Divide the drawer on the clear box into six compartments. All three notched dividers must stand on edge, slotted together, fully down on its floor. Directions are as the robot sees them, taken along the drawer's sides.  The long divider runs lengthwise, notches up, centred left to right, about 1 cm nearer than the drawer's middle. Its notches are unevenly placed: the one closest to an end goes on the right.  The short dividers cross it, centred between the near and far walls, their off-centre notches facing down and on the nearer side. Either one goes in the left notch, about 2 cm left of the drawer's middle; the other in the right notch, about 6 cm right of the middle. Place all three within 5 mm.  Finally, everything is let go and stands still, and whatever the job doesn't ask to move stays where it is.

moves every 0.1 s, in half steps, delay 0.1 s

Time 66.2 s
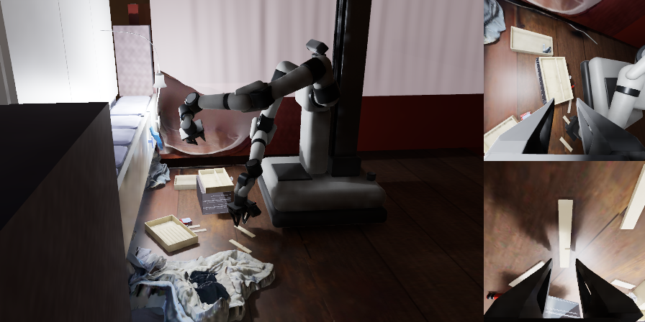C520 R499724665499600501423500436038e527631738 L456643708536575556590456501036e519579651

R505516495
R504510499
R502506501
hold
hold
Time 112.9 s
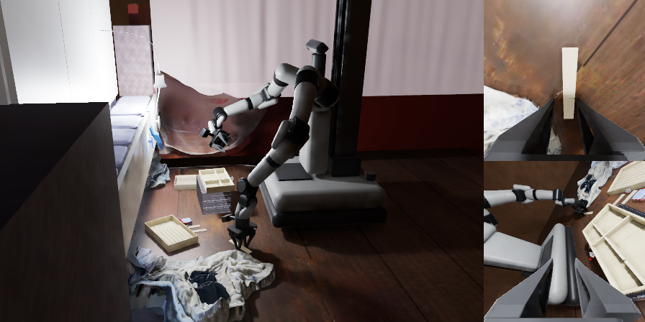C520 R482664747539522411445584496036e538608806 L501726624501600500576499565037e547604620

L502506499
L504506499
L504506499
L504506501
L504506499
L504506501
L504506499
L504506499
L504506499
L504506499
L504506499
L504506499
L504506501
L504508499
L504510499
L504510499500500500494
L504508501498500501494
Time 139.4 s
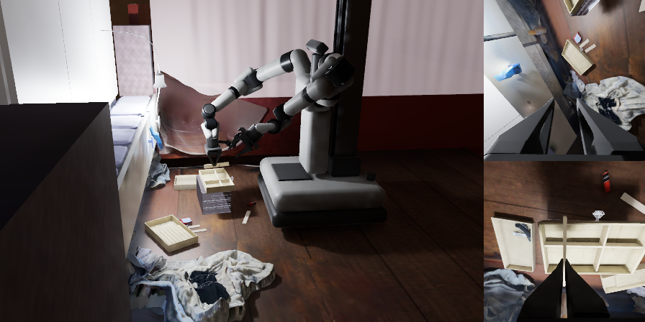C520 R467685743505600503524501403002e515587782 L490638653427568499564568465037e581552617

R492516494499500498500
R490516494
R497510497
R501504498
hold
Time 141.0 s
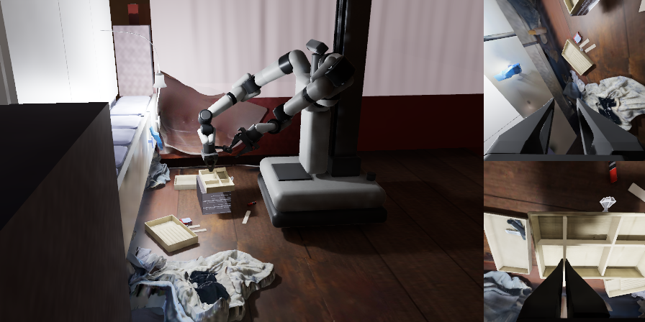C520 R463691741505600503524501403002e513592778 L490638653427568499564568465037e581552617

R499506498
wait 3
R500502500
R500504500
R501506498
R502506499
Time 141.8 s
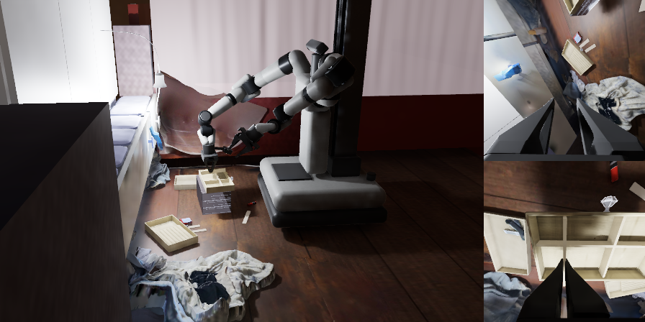C520 R463692741506600503525501403002e513593777 L490638653427568499564568465037e581552617

R501506502
R501506502
hold
hold
hold
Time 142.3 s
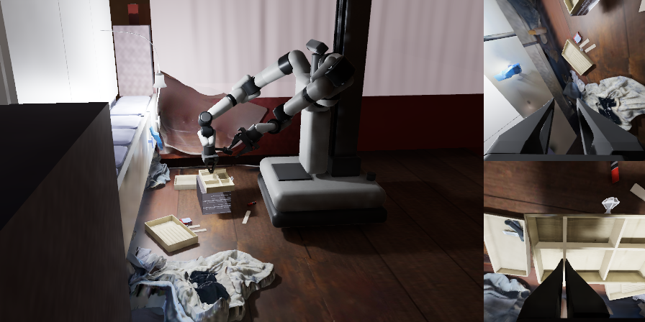C520 R463693741506600503525501403002e513593777 L490638653427568499564568465037e581552617

hold
R498502501
R498504501
R498506501
R500506500
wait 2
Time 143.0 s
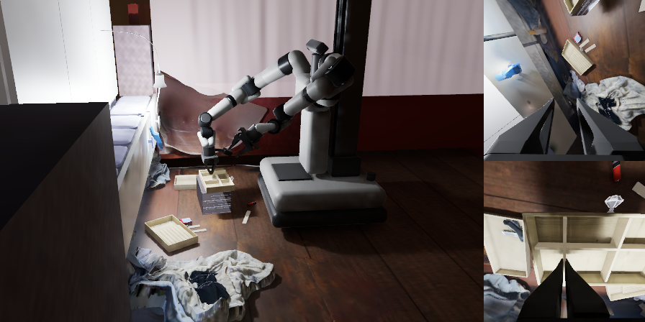C520 R463694741506600503525501403002e513594776 L490638653427568499564568465037e581552617

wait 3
R500502500
R500504500
R500504500
R502504499
R500504500
hold
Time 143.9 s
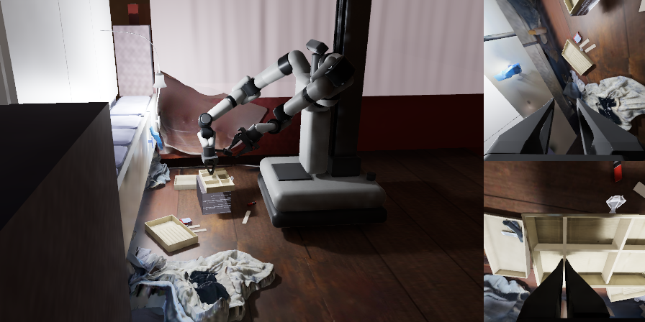C520 R463695742506600503525501403002e513595776 L490638653427568499564568465037e581552617

hold
hold
hold
R501504498499500498509
R502506499
R500508500
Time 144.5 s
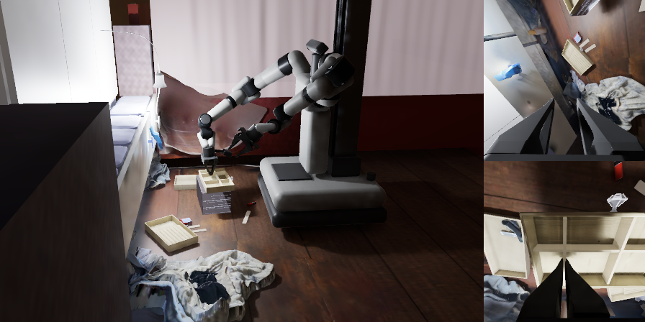C520 R463696742506600502524501403003e513595776 L490638653427568499564568465037e581552617

R502508499
R502504499
hold
hold
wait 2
R502502499500500500535
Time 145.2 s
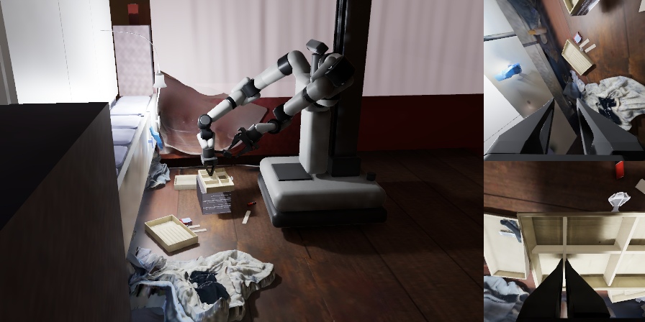C520 R463696741506600502524501403009e513596775 L490638653427568499564568465037e581552617

R502502499500500500535
R500498500500500500522
R498496501
R498496501
R498496501
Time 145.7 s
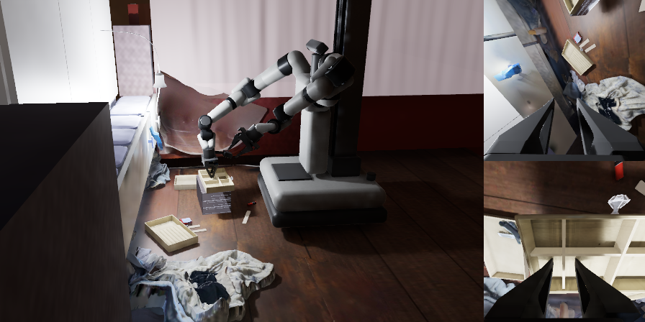C520 R464697741507600502524500403036e513594776 L490638653427568499564568465037e581552617

R496496501
R497478503
R498458501
R494430502
R491412511
R491424513
R493444510
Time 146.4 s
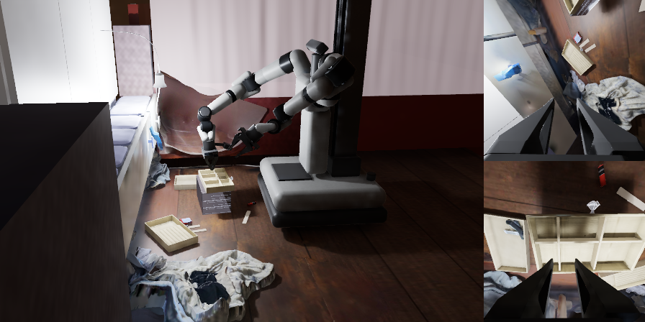C520 R463682739506600500524498403036e513588778 L490638653427568499564568465037e581552617

R496472509
R500490508
R500496506
R502498506
R502498506
R502498506
R500496506
R500496506
R501498504
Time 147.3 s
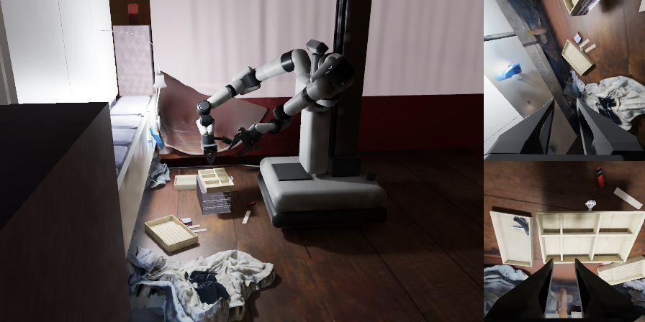C520 R463679740506600501524499403036e514584779 L490638653427568499564568465037e581552617

hold
hold
hold
hold
hold
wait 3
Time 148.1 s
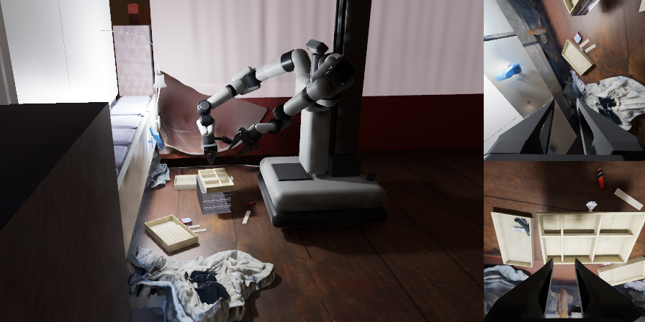C520 R463679740506600501524500403036e514584779 L490638653427568499564568465037e581552617

hold
hold
hold
hold
hold
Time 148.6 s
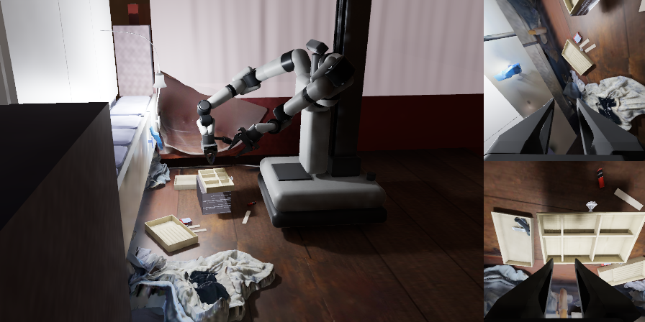C520 R463679740506600501524500403036e514584779 L490638653427568499564568465037e581552617

hold
hold
hold
hold
hold
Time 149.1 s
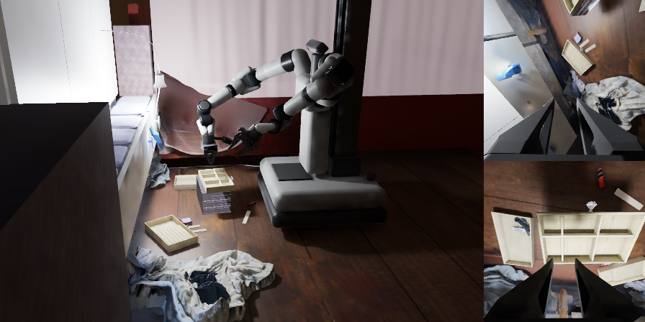C520 R463679740506600501524500403036e514584779 L490638653427568499564568465037e581552617

done
